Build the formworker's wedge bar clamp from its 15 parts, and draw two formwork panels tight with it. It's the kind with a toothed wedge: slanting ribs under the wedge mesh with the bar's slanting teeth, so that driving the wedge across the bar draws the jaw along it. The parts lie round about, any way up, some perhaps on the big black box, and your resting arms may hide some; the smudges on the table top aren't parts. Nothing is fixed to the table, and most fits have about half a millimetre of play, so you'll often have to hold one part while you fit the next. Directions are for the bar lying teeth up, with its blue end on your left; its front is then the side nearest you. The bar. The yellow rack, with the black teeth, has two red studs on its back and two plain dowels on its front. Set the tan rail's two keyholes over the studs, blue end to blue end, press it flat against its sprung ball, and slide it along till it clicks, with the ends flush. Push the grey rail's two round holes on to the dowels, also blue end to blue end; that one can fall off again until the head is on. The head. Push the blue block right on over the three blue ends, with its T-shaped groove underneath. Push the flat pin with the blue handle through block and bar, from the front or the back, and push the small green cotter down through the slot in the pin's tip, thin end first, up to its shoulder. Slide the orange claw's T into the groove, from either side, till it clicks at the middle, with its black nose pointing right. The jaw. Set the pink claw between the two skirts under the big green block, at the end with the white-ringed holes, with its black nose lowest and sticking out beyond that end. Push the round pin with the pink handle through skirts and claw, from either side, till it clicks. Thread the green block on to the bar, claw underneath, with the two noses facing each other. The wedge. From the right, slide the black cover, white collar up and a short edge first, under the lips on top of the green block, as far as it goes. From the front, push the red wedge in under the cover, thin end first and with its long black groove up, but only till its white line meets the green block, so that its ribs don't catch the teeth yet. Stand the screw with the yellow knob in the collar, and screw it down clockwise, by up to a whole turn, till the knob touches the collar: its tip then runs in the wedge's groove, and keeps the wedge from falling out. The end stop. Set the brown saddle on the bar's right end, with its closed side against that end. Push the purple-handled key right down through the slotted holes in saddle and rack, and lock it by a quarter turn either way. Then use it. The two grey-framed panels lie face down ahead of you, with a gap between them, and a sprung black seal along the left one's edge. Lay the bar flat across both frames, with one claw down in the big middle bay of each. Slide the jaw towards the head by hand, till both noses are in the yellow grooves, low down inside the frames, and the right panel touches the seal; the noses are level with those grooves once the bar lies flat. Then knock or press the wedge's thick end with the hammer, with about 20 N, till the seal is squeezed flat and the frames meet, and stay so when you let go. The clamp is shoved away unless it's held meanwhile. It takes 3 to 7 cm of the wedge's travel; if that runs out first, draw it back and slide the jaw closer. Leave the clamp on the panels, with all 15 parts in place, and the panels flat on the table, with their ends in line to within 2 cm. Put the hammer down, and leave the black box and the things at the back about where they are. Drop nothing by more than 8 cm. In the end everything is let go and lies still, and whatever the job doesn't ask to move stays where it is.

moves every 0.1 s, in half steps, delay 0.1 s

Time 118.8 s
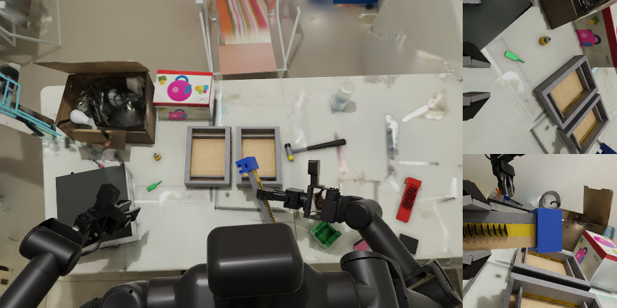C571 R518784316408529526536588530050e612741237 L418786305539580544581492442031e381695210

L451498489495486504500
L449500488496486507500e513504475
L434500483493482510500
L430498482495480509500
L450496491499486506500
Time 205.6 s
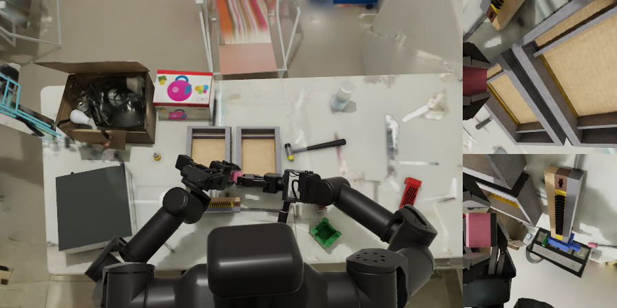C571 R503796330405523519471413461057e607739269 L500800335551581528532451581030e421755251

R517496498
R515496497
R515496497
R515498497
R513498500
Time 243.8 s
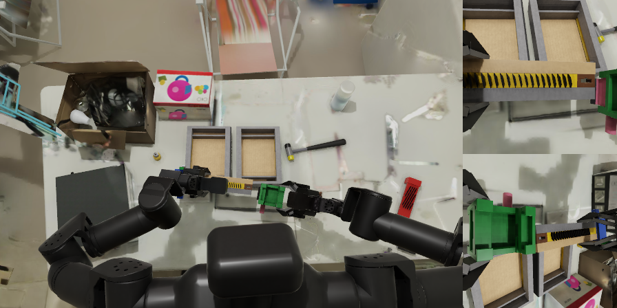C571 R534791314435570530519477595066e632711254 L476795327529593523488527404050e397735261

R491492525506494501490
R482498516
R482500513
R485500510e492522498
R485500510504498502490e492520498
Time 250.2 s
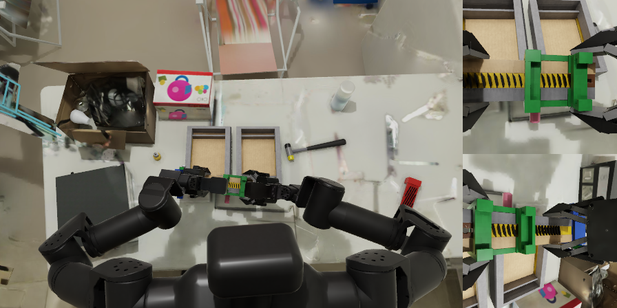C571 R505792323433569528511472595066e613735266 L476795327529593523488527404050e397735261

R487502502
R487502502
R493502501
R496502500
R498502499
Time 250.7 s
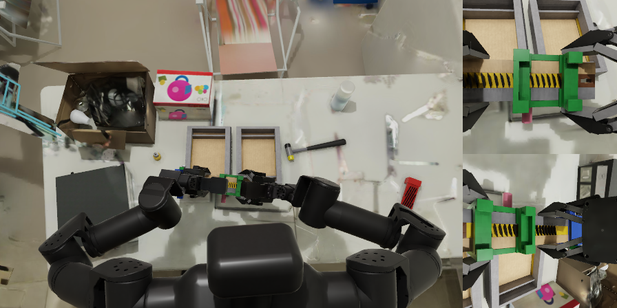C571 R502792323433569528511472595066e611737267 L476795327529593523488527404050e397735261

hold
hold
hold
R500500500500500500515
R502500501500500500515
R502502501500500500512
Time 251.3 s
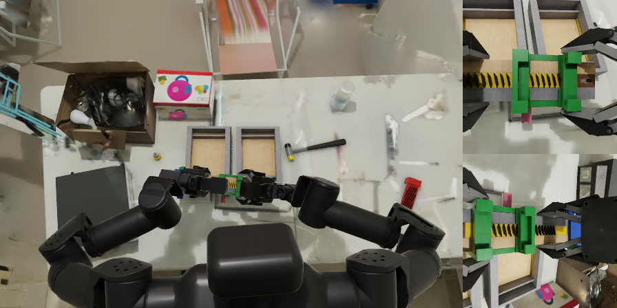C571 R501792323433568528511472595073e610737267 L476795327529593523488527404050e397735261

hold
R504504500
R503502499
R503502499
R524482490
R544462483
R550462484
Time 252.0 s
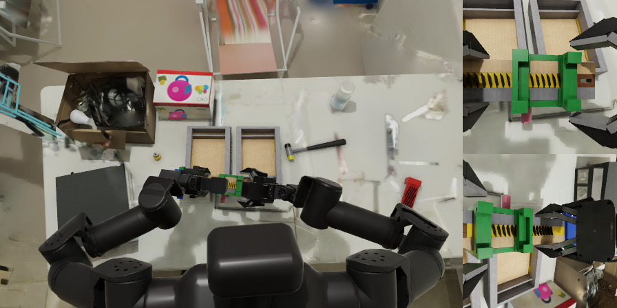C571 R503789322432568528511472595081e613735266 L476795327529593523488527404050e397735261

R558470490
R568476496
R564482500
R559488500 L520514484494496499490
R561488501 L542528468487492500490
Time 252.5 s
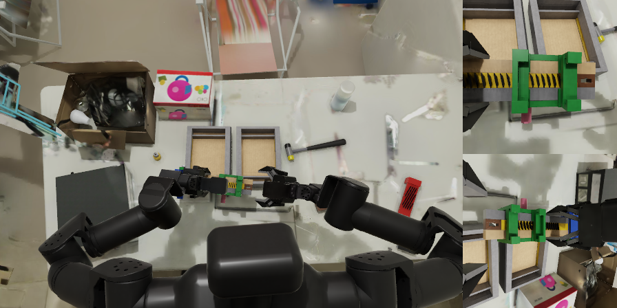C571 R517781321432568528511472595081e624723261 L476795327529593522489527404050e398736262

R569490503 L558534456481494501490
R546496502 L539522474488496500490
R548498503 L537520477490494501490
R555490500 L542528468486490501490
R570490506 L559534455480494498490
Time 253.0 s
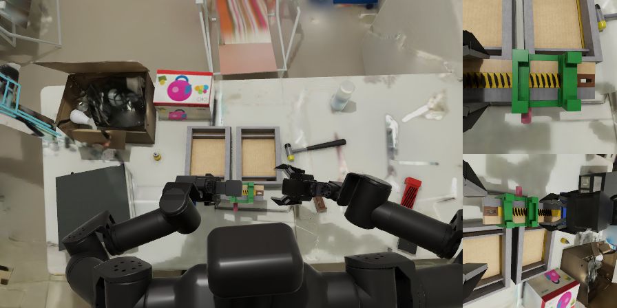C571 R529777322432567528511472595081e631712257 L486802319527595513496515401050e408743265

R546496502 L536522472488496500490
R525504500 L530524478490496501490
R506504497 L529530480490494501490
R505506498 L531530476488496500490
R505504498 L523526478491496500490
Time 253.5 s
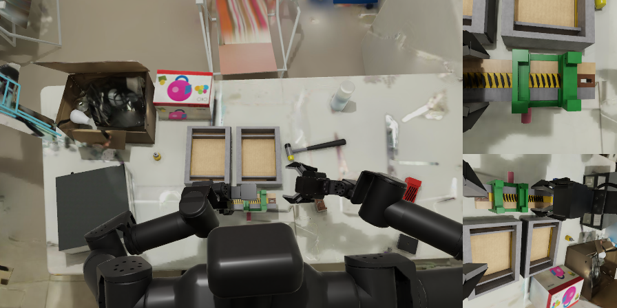C571 R537775322432568528511471595081e634704255 L496809313526596504501504400050e417748267

R505504498 L518520483493498501490e526518487
R504504497 L514514487
R504504497 L508514493
R504504497 L501514498
R504504497 L501516498
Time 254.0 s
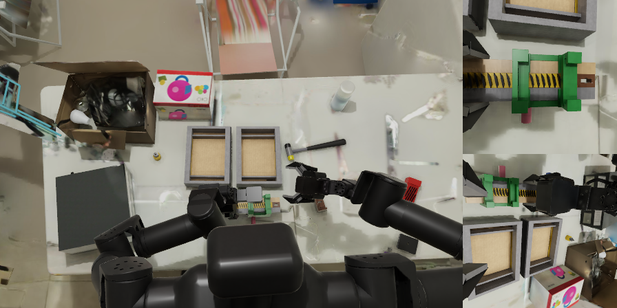C571 R537776322432568528511472595081e634704255 L499814310526597501503500400050e422751265

R504504497 L502514496
R503504499 L502514496
L502514496
L504510497
L504504497498500499515
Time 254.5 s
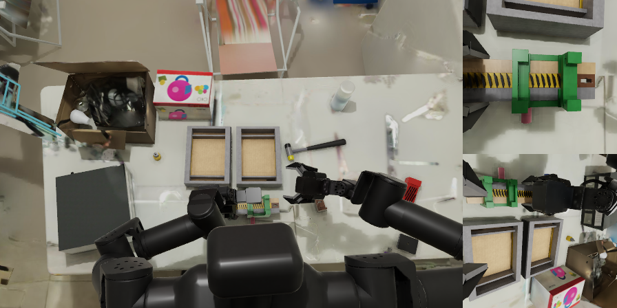C571 R537776322433568528511472595081e634704255 L499817310525597501503500400050e422752263

L504502497498500499515
L502502496498500499513
L499504493
L499504493
L499506493
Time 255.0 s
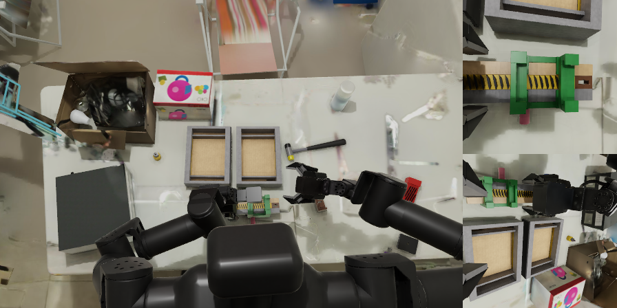C571 R537776322433568528511472595081e634703254 L499817311526596501503501400064e423752263

L499506493
L499504493
L498504495
L498506495
L498506492
L498504492
L498504495
L498506495
L497506494
L497506494
L499504493
L499506493
L498506492
L498506492
R528510490498502499487 L495492493
R554518479496504498487 L490480493
R572528473494506494491 L489472496
R568528471493504496500 L489472496
R568526471493504496500 L489474494
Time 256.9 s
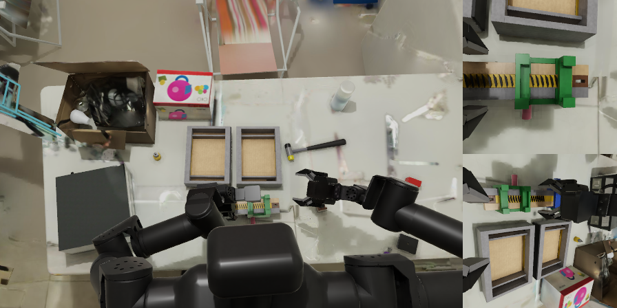C571 R547779318434570528513474596069e636695252 L498812310527596501503500400064e421751264

R569526474493506496500 L489474494
R567526473493506496500 L494486494
R568528471494506494500 L497498496e504506489
R570526472494506494500 L497506494e505510482
R569526474493506496500 L499508490
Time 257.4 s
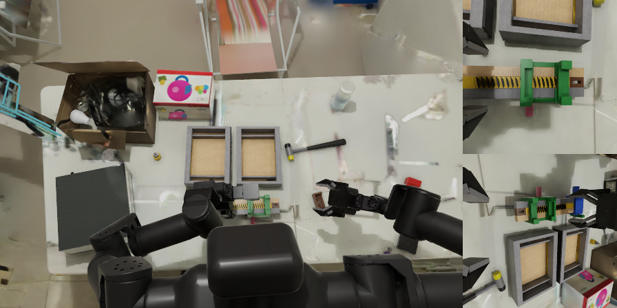C571 R563785312437573527517479596069e637685249 L497807311526596501503501400064e420750265

R569526474493506496500 L498506492
R567526473493506496500 L498506495
R569524474493506496500 L498506495
R569524474493506496500 L499504493
R570524472493504496500 L499506493
